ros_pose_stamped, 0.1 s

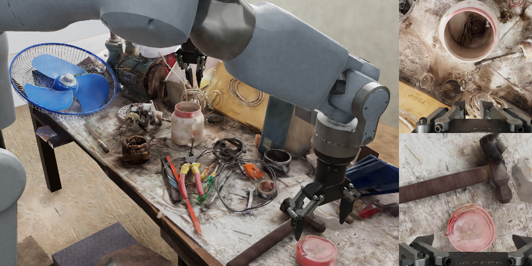R 441 -579 66, 0 0 -100, 97 -25 0, 100. L 593 -27 134, 23 12 -97, -52 85 -2, 19. Camera -109 -893 627, 55 66 -51, 77 -64 0
right_pose: {position: {x: 0.4406, y: -0.5786, z: 0.0660}, orientation: {x: 0.789, y: 0.614, z: 0.002, w: 0.000}}
right_gripper: {position: 0.0999}
left_pose: {position: {x: 0.5926, y: -0.0266, z: 0.1339}, orientation: {x: -0.272, y: 0.954, z: 0.025, w: 0.127}}
left_gripper: {position: 0.0191}

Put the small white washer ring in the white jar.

right_pose: {position: {x: 0.4405, y: -0.5788, z: 0.0660}, orientation: {x: 0.789, y: 0.615, z: 0.001, w: 0.000}}
right_gripper: {position: 0.0996}
left_pose: {position: {x: 0.5961, y: -0.0234, z: 0.1009}, orientation: {x: -0.269, y: 0.953, z: 0.028, w: 0.134}}
left_gripper: {position: 0.0213}
